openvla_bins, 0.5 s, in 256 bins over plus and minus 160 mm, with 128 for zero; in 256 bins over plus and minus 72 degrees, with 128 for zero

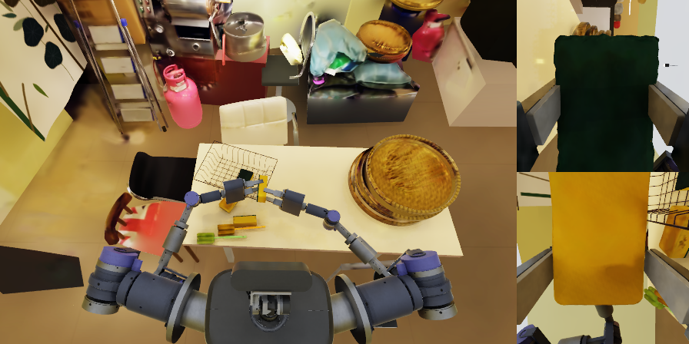R 36 102 1331, -94 -30 18, -1 53 85, 68. L 9 61 1356, 96 -22 17, 3 -54 -84, 55. Camera 1391, 0 -51 -86

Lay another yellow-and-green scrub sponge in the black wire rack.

149 139 125 126 137 123 236 100 115 141 131 118 137 124
